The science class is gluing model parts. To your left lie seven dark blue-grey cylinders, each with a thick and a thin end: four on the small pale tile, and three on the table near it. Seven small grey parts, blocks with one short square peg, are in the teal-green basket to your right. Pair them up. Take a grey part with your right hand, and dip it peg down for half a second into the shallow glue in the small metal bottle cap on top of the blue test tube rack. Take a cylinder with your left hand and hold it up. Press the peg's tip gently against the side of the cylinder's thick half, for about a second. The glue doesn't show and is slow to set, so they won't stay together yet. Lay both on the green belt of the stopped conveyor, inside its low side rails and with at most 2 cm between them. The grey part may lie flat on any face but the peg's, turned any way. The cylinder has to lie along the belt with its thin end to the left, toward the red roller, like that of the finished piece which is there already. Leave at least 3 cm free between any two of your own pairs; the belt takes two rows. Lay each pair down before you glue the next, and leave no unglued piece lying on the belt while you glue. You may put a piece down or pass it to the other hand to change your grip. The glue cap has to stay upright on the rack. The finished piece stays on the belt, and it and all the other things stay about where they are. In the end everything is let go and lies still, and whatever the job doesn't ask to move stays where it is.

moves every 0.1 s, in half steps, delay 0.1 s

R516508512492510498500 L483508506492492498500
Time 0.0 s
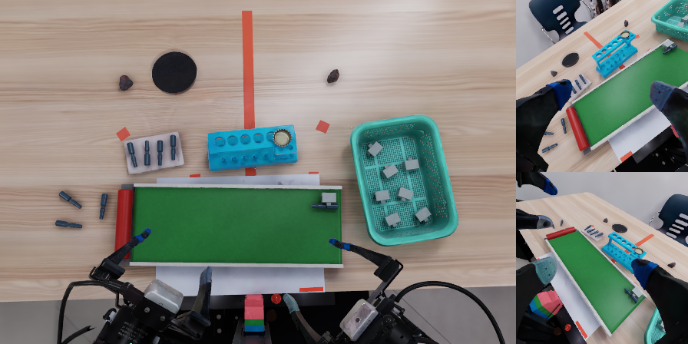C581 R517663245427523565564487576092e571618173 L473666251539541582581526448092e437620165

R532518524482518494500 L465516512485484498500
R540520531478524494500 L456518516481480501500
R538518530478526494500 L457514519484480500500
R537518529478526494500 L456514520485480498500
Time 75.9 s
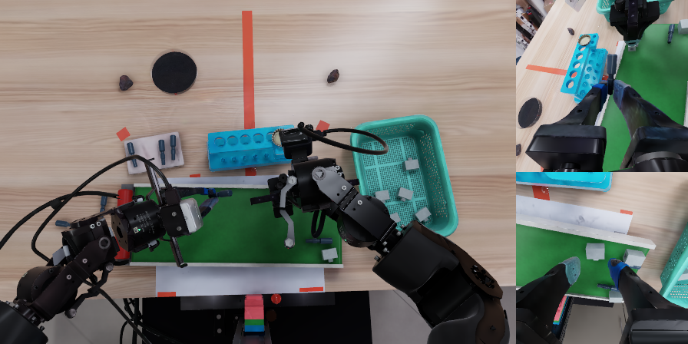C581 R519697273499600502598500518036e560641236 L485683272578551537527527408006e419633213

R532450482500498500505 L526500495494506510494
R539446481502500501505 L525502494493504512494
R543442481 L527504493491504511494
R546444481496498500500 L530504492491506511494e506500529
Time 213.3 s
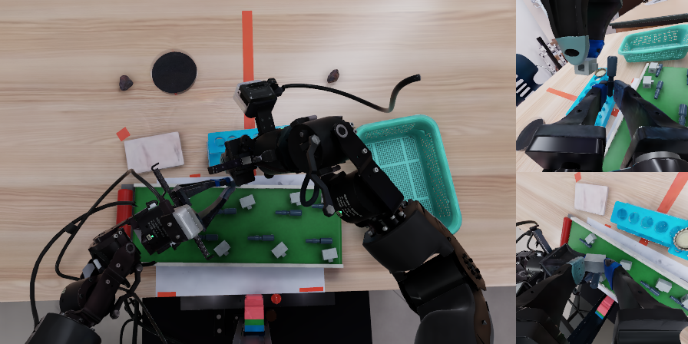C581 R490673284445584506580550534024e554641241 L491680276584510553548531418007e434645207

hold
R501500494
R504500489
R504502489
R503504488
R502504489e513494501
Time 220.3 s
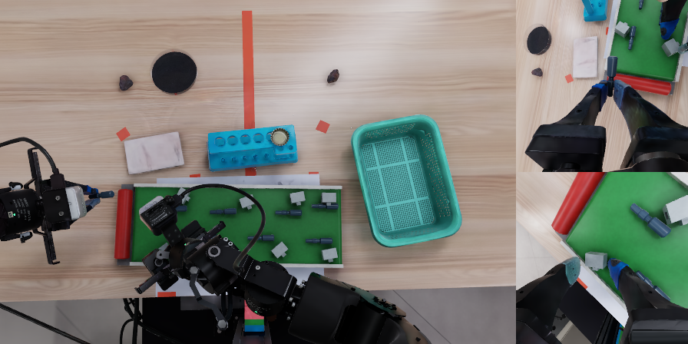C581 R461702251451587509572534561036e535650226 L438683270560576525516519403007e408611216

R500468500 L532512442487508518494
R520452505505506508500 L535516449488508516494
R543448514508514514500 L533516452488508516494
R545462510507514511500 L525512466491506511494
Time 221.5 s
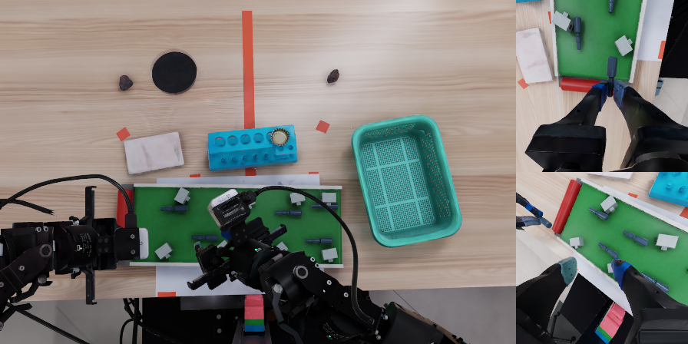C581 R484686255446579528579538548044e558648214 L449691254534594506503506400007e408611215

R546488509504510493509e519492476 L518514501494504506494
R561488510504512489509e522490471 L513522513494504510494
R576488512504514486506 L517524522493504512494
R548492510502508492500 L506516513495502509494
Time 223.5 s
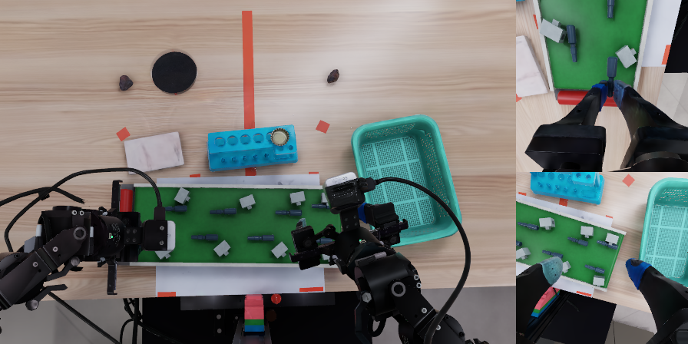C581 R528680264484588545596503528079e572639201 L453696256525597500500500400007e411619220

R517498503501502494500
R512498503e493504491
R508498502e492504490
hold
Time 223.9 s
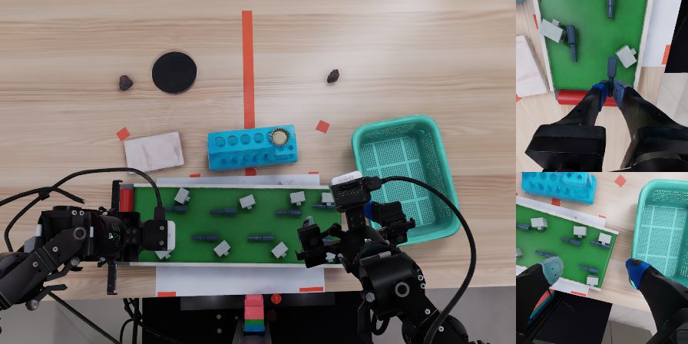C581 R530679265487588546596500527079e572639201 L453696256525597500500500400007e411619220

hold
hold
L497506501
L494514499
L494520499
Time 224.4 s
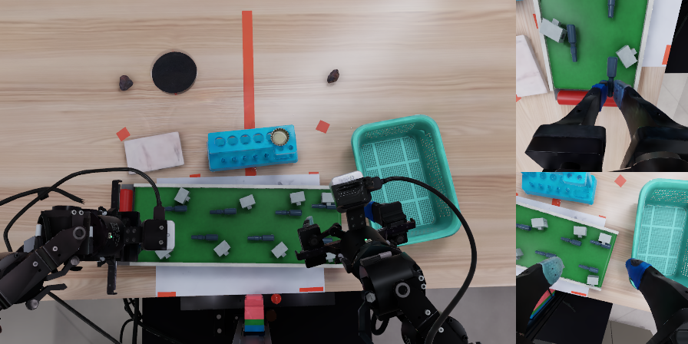C581 R530679265487588546596500527079e572639200 L453697256526597500500500400007e411619220

L495520497499500502494
L499524495
L500526496
L500526496
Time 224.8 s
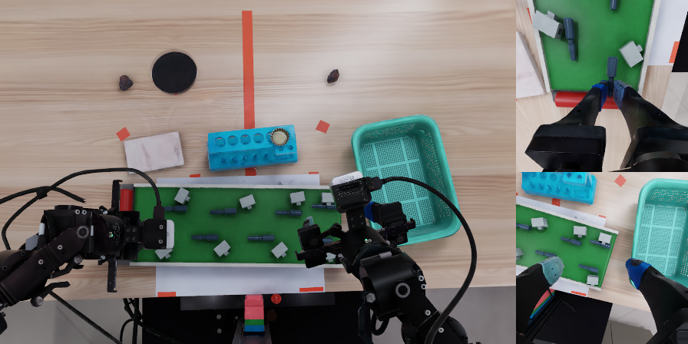C581 R530679265487588546596500527079e572639200 L452700256525597500500500400007e412621221

L499522495
L500518496
L500516496
L500512496
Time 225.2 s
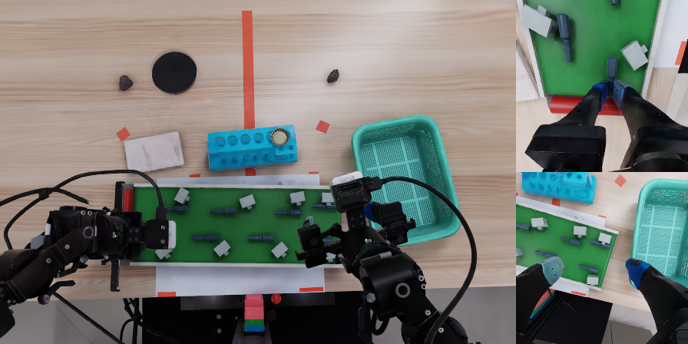C581 R530679265487588546596500527079e572639200 L452704256525597500500500400007e413623222

L499510495
L500508496
L502506497
L503504495500500500514
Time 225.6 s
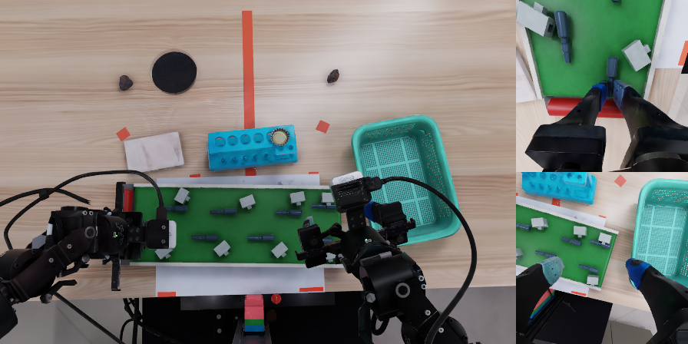C581 R530679265487588546596500527079e572639200 L452705256525597500500500400007e414623222

L500502496500500500513
L501502494499500502509
L500500496
L500484496
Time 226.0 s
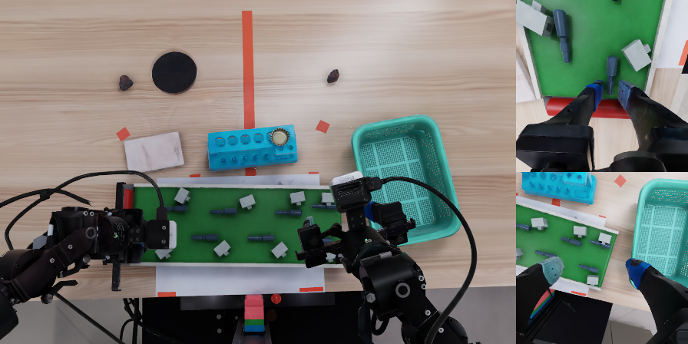C581 R530679265487588546596500527079e572639200 L452705256524597500500500400018e413623222

L504468498
L497448501507498500500
L494432506514496499500
L488428505519496499532
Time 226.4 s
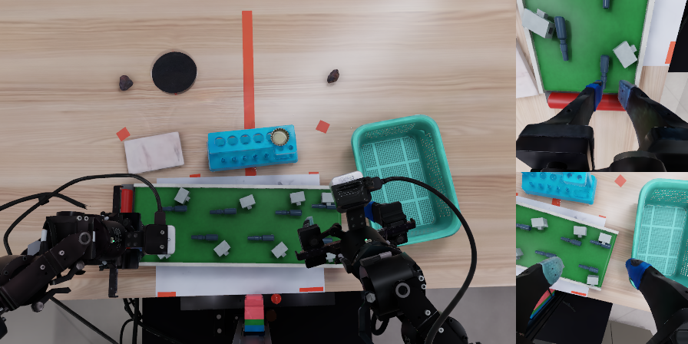C581 R530679265487588546596500527079e572639200 L452699254524597502501501400018e411619220

L487434499519496499532
L477440491516496500540
L470444487514498499531
L481466493510498499519
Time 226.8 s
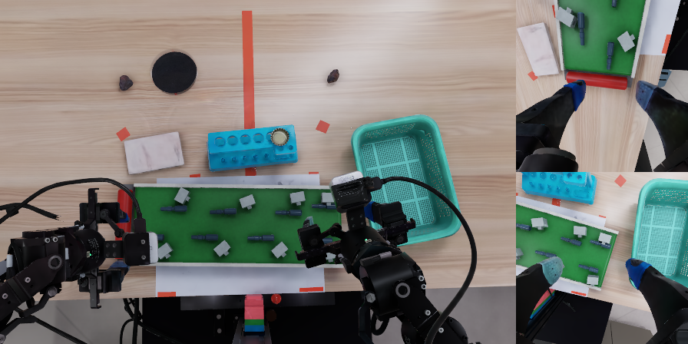C581 R530679265487588546596500527079e572639200 L448687254524596514504513401066e407608214

L494488499504500500505
L504498500
hold
hold
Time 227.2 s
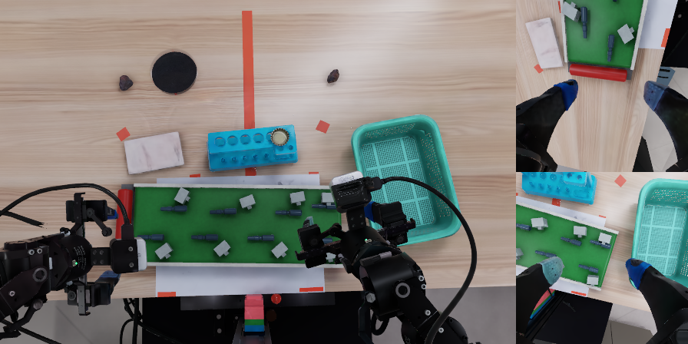C581 R530679265487588546596500527079e572639200 L446684253524596517504516401077e406603211

hold
hold
hold
hold
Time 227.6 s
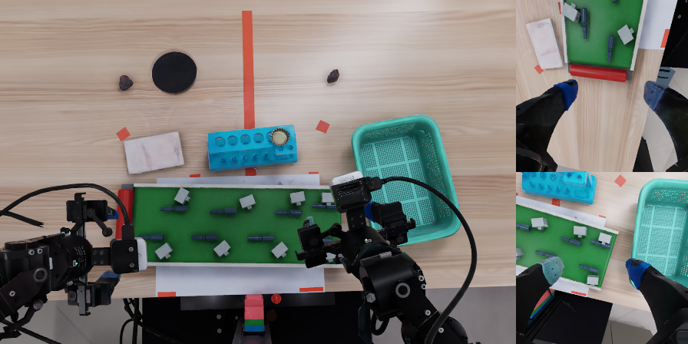C581 R530679265487588546596500527079e572639200 L446684253524596517504516401077e406603211

hold
hold
hold
hold
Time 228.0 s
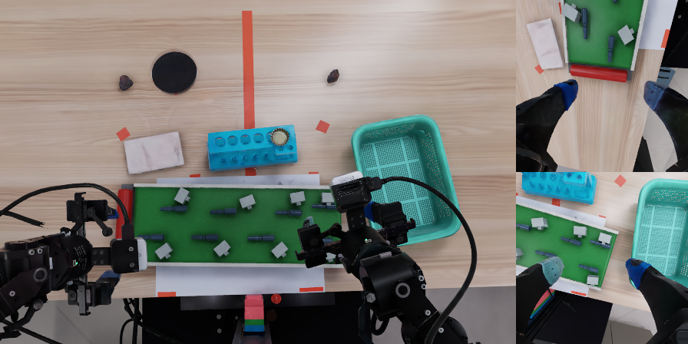C581 R530679265487588546596500527079e572639200 L446684253524596517504516401077e406603211

hold
hold
hold
hold
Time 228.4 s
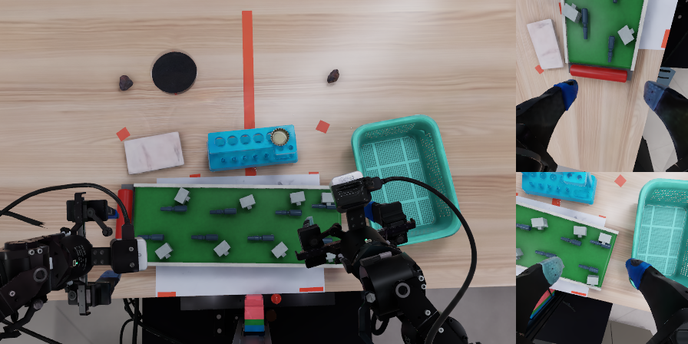C581 R530679265487588546596500527079e572639200 L446684253524596517504516401077e406603211

done
